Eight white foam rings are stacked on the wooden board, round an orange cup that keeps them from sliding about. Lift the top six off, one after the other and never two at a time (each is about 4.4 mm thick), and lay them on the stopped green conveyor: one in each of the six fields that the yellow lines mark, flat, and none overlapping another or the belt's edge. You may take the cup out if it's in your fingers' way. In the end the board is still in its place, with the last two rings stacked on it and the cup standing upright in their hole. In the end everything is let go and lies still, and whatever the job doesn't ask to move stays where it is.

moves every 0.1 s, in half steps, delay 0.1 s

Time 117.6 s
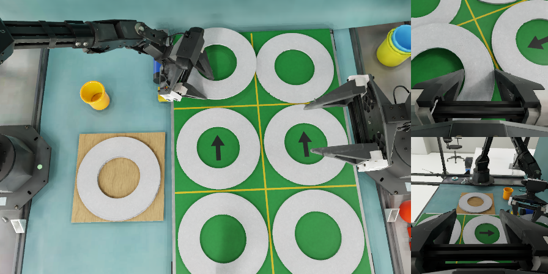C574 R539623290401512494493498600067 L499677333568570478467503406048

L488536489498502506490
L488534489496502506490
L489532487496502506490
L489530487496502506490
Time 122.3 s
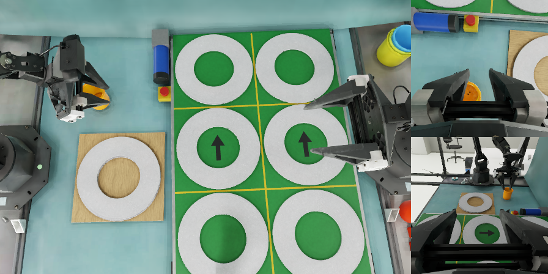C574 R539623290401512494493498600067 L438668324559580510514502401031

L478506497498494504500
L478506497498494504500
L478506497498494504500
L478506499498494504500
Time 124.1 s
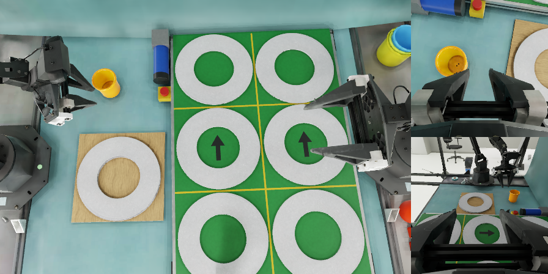C574 R539623290401512494493498600067 L432669323557581513522501402031

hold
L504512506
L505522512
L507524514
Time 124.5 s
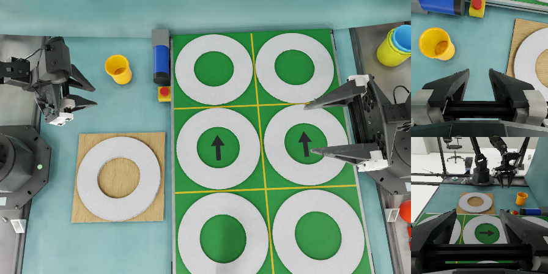C574 R539623290401512494493498600067 L432671324557581513521501402031

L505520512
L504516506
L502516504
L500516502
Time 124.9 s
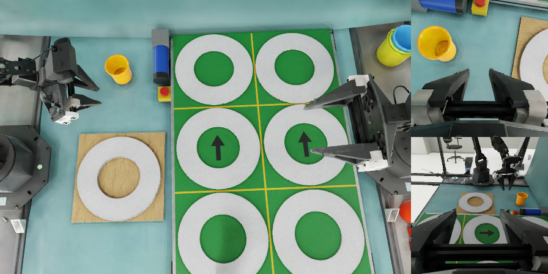C574 R539623290401512494493498600067 L433674326557581513521501402031

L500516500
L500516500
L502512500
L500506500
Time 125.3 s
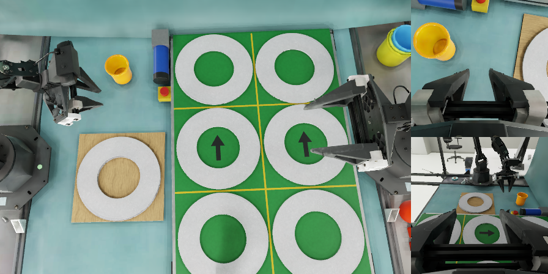C574 R539623290401512494493498600067 L433677326556581513522501402031

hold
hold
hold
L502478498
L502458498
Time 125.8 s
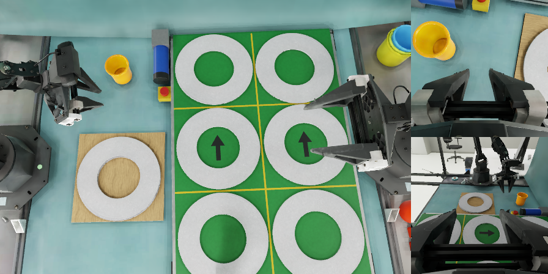C574 R539623290401512494493498600067 L432677326556582513522500403031

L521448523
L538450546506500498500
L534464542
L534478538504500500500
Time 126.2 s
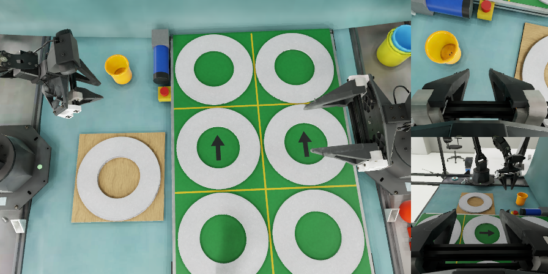C574 R539623290401512494493498600067 L435670330556582514524500403031

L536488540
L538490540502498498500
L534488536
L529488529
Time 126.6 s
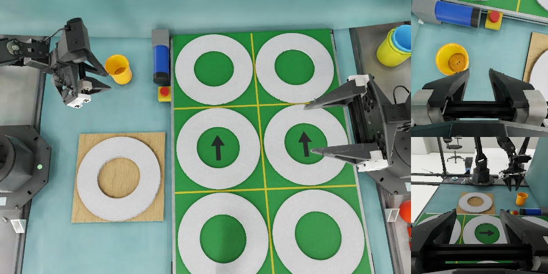C574 R539623290401512494493498600067 L440670335555582514525500403031

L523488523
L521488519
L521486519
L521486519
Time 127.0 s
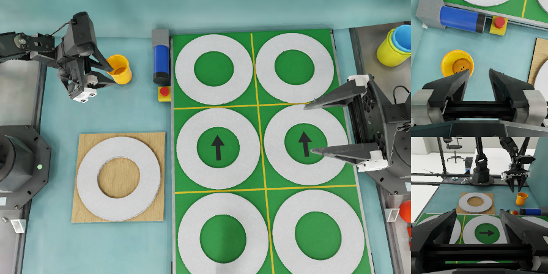C574 R539623290401512494493498600067 L442671338555582514525499403031

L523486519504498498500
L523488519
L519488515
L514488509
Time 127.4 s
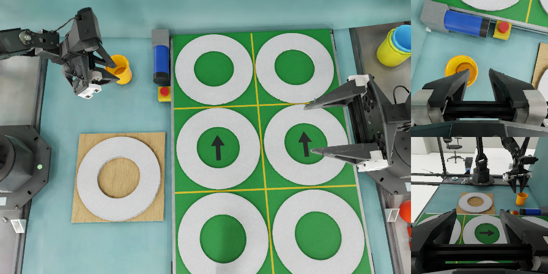C574 R539623290401512494493498600067 L443671340555582515527500404031

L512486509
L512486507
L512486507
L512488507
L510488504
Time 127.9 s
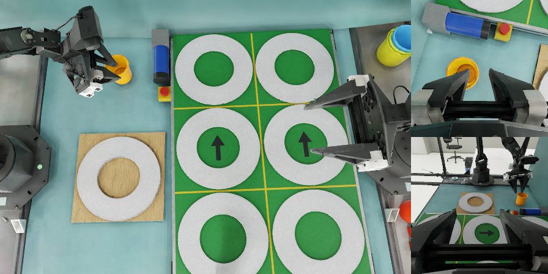C574 R539623290401512494493498600067 L444670341555582515526500404031

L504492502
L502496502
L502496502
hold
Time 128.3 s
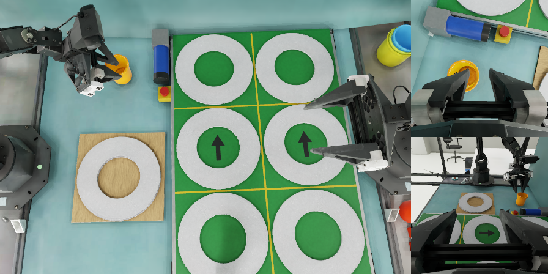C574 R539623290401512494493498600067 L445669341555582516526501404031

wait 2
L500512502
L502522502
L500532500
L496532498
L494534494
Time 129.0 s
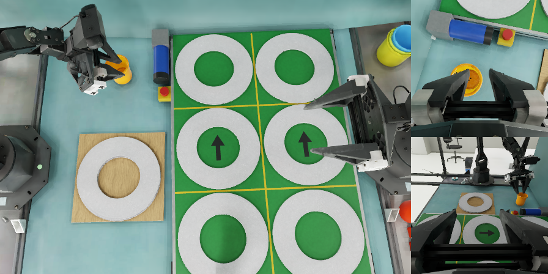C574 R539623290401512494493498600067 L446671343557580517526502404031

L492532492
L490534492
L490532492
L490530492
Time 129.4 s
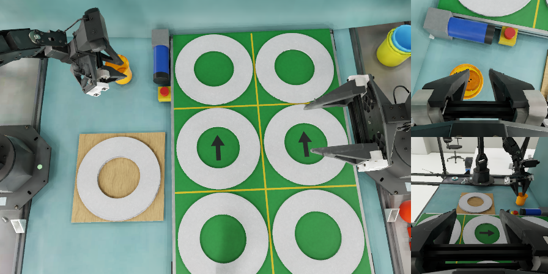C574 R539623290401512494493498600067 L447674343557580517526502403031

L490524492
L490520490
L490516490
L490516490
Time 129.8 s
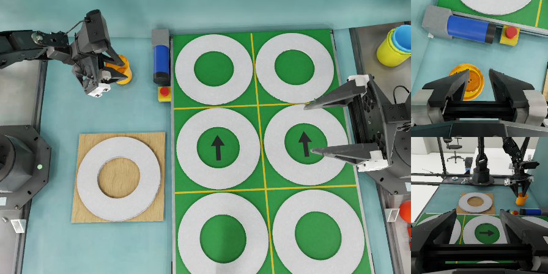C574 R539623290401512494493498600067 L447675343557580518527502404031

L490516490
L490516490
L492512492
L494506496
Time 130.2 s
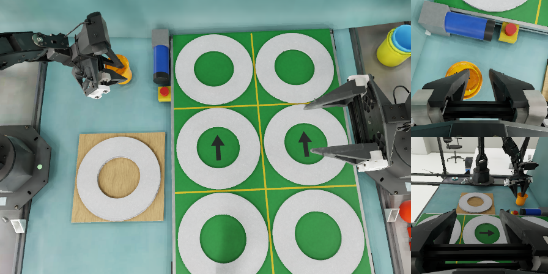C574 R539623290401512494493498600067 L446676342556581516526501404031

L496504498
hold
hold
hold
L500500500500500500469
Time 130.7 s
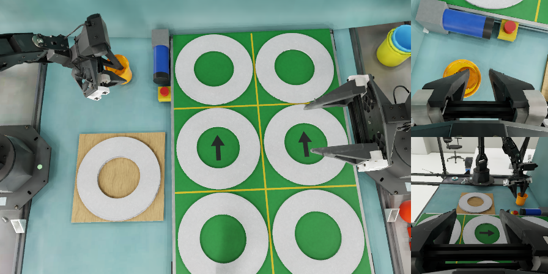C574 R539623290401512494493498600067 L446677342556582516526501404031

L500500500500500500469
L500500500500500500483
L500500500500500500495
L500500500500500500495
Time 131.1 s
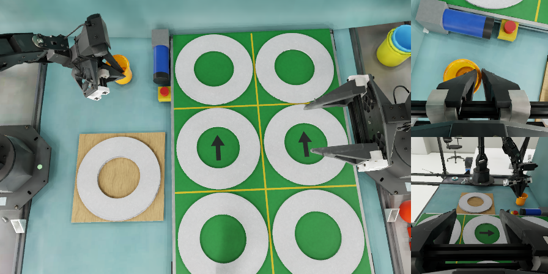C574 R539623290401512494493498600067 L446677342556582516526501404006

L500500500500500500495
L500478498
L498454496
L501450470502510498495
L504456448506518496495
L503474426504522496495
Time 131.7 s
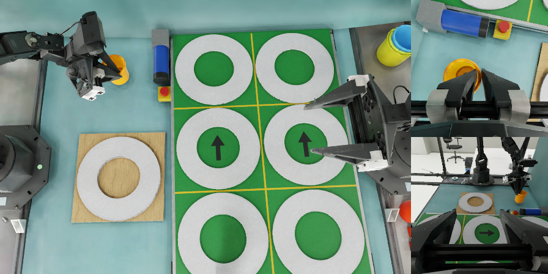C574 R539623290401512494493498600067 L444672338556582514523501403005

L504486412502526498495
L503494440500518498495
L503494440500518500495
L499494430500522500495
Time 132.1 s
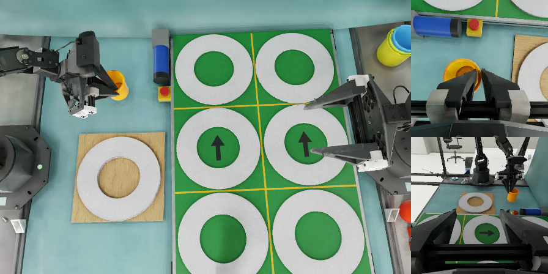C574 R539623290401512494493498600067 L444671326557582507512501401005

L502494444502518498495
L503496438502522498495
L501496432500524498495
L500496418500530498495
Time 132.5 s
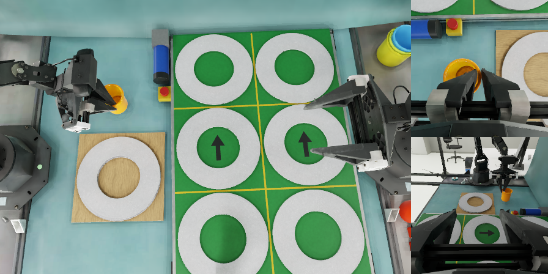C574 R539623290401512494493498600067 L444670315558582500499501400005

L500496416500532500495
L500496420502532500495
L499498422500532500495
L497498424500532500495
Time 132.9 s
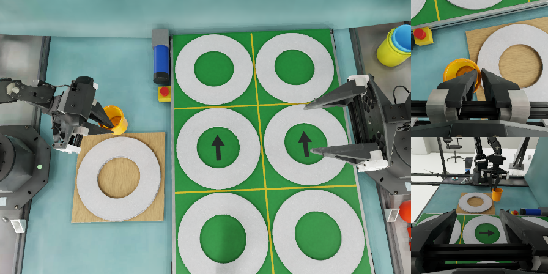C574 R539623290401512494493498600067 L444670301557582489480501402005

L497498426500530500495
L497498428500530500495
L499498428500530500495
L497498430500530500495
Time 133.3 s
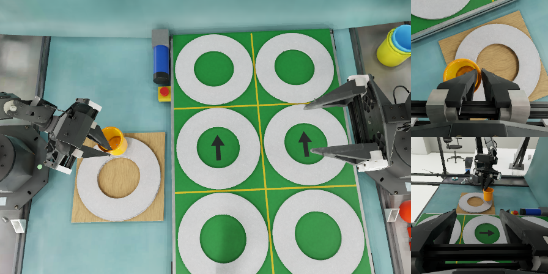C574 R539623290401512494493498600067 L443670288554582480462502407005

L497498434498528500495
L498500454498520500495
L500504462498516500495
L500508464500514500495
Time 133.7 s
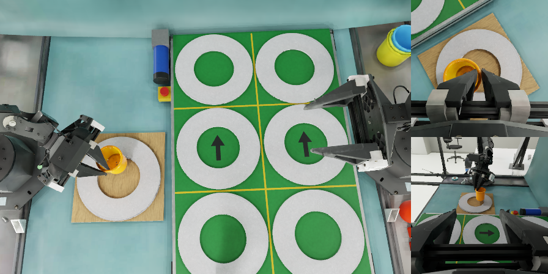C574 R539623290401512494493498600067 L443670279551582472450501413005

L500510464500514500495
L499508470500514500495
L501512482500508500495
L500516490
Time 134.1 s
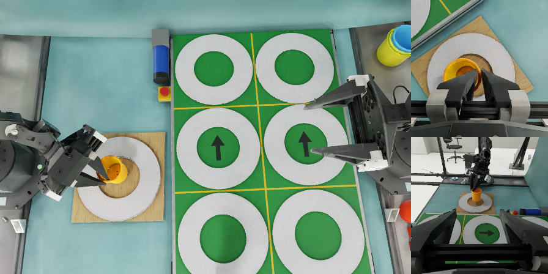C574 R539623290401512494493498600067 L443672275549582469444502417005

L500518494
L502518496
L500518496
L500514494
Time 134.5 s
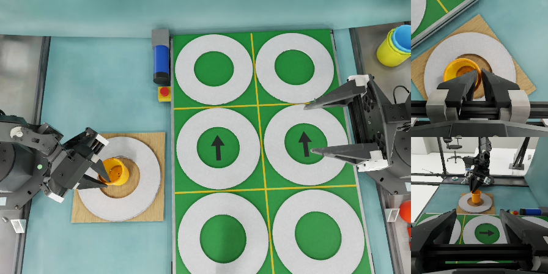C574 R539623290401512494493498600067 L443675274549582469444502417005

L500508494
L498504494
L500502496
L500502496
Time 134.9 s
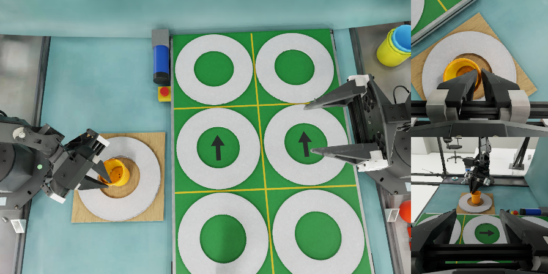C574 R539623290401512494493498600067 L443676274549582469444502417005

L500500496498502500519
L500500498498502500519
L500500500500500500514
hold
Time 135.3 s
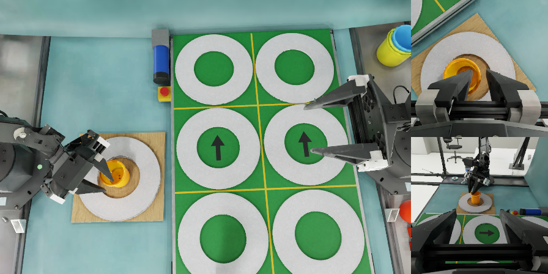C574 R539623290401512494493498600067 L443676274548581468443502418022

hold
hold
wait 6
L500482500
L500464500
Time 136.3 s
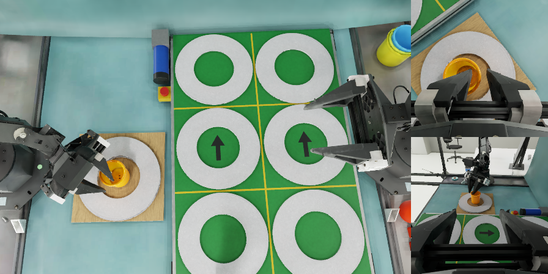C574 R539623290401512494493498600067 L442676274548582468444501417022

L500434502
L502412504
L498404510502504496506
L493408516502502496506
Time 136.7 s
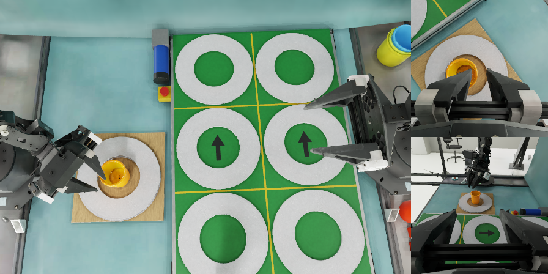C574 R539623290401512494493498600067 L441664273547582467443500418025

L495426518502500498505
L499444514
L504464508
L508478506
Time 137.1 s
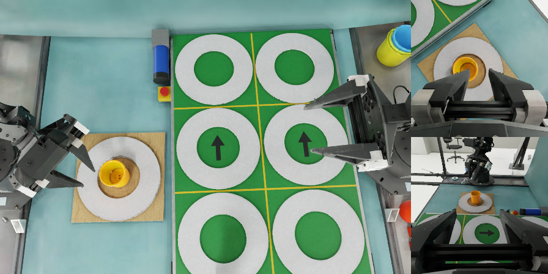C574 R539623290401512494493498600067 L438655275546582467442500418029

L510486504
L510488504
L510488504
L510488504
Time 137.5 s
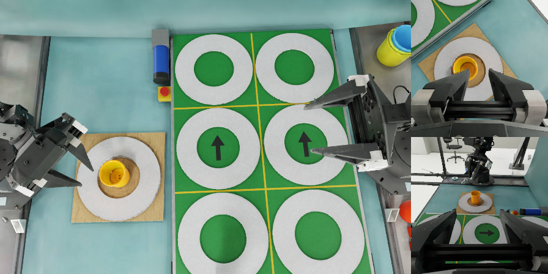C574 R539623290401512494493498600067 L438654275546582467442500418029

L510490504
L506494502
L504496502
hold
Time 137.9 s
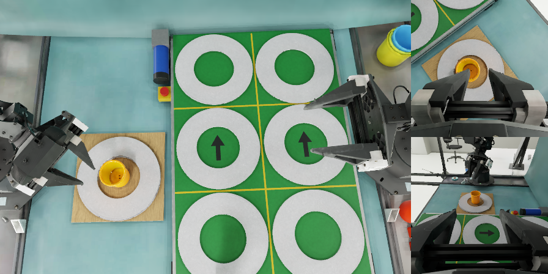C574 R539623290401512494493498600067 L439653275548582468443501418029

hold
hold
hold
hold
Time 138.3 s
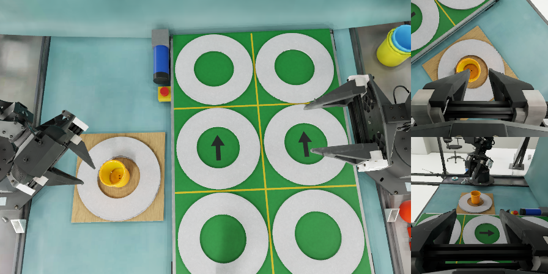C574 R539623290401512494493498600067 L440653276548582468443501418029

hold
hold
hold
hold
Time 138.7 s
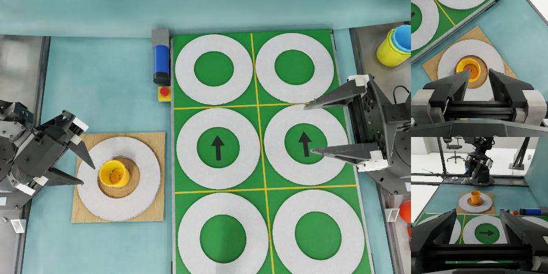C574 R539623290401512494493498600067 L440653276548582468443501418029

hold
hold
hold
hold
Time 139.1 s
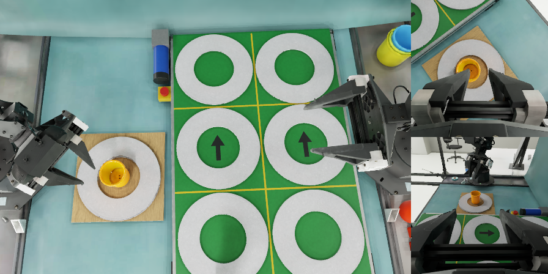C574 R539623290401512494493498600067 L440653276548582468443501418029

hold
hold
hold
hold
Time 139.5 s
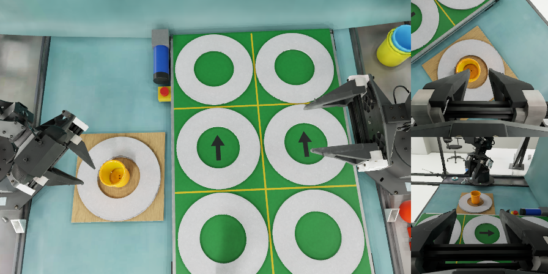C574 R539623290401512494493498600067 L440653276548582468443501418029

done
